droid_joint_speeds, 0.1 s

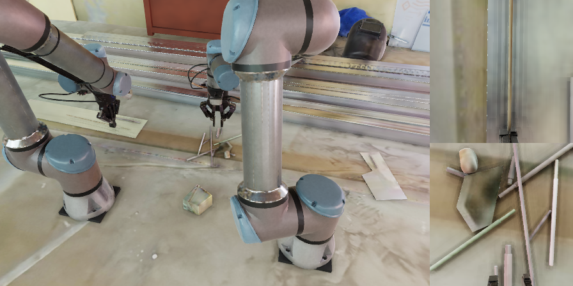R joints 115 -71 111 -130 -90 19, 428 16 50, 0 0 -100, -12 99 0, 25. L joints 84 -93 141 -139 -90 88, 350 425 32, 0 -1 -100, 100 -7 0, 2. Camera -533 -204 795, 74 18 -65, 23 -97 0

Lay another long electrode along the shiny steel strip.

[0.01, -0.03, 0.09, -0.06, 0.00, 0.01, 0.85, 0.00, 0.14, 0.06, -0.20, 0.00, 0.00, 1.00]
